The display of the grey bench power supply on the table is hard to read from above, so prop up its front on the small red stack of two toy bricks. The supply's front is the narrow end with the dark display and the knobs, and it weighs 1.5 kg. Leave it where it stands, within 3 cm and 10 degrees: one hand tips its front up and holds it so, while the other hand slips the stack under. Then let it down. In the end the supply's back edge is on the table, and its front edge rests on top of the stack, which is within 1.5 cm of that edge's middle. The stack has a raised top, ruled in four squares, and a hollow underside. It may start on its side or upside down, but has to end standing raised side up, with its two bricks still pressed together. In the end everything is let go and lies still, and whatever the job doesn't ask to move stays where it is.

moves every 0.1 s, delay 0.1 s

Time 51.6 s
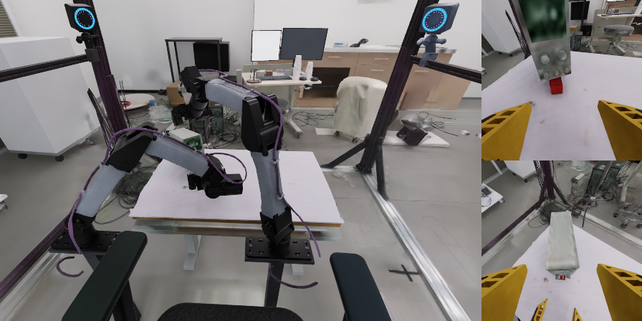C533 R448591460460571558583503555093 L463641428470534589595504531093

R512536483486499489500 L497498503
R512536484486499488500 L498496503
R512536484486499488500 L498496503
R512536483485499489500 L498496504
R512536483485499489500 L498496504
R512536483485499489500 L498496503
R512536484486499488500 L498496503
R512536484486499488500 L498496503
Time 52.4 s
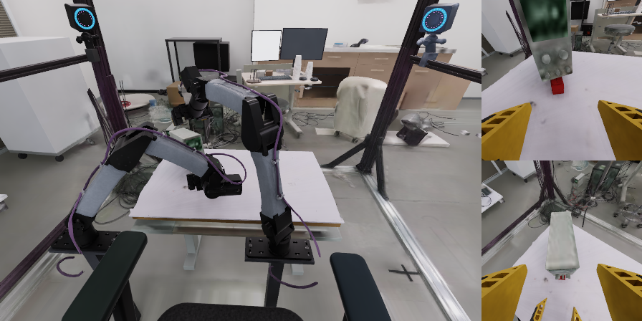C533 R448592460460572557583503555093 L462641428469534589595505531093

R512534484486499489500 L498496503
R512530484487499490500 L498496503
R511529485488499490500 L498496503
R511528485488500490500 L499497503
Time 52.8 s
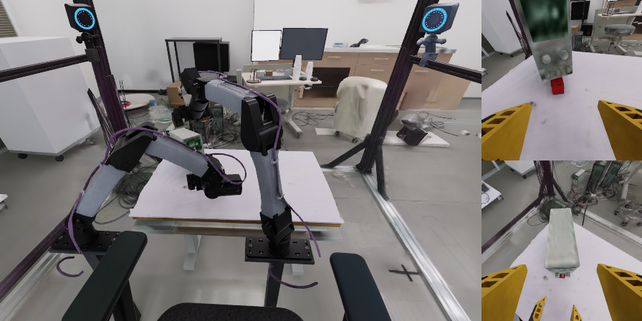C533 R448593459461573556583502555093 L462641428469534589595505531093

R511528485488500490500 L500497502
R511528485488499490500 L500497501
R500500500500500500500 L500500500500500500500
hold
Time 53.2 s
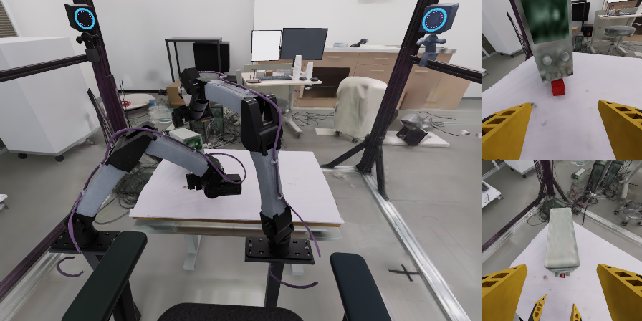C533 R448593459461573556583502555093 L462641429469533589595505531093

R501502499
R504508495496500497500
R506512492495500495500
R507513491494500495500
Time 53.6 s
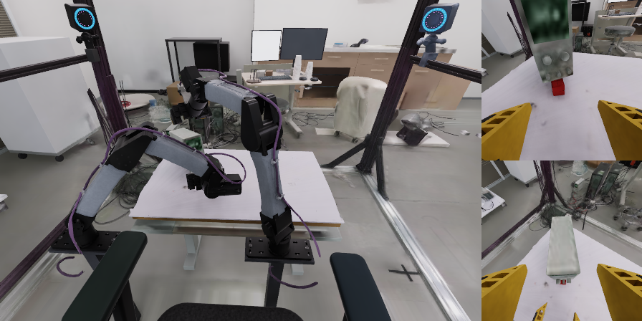C533 R446590462458568560583503555093 L462641429469533589595505531093

R508514491494500495500
R508514491494500495500
R508514491493500494500
R508515490493500494500
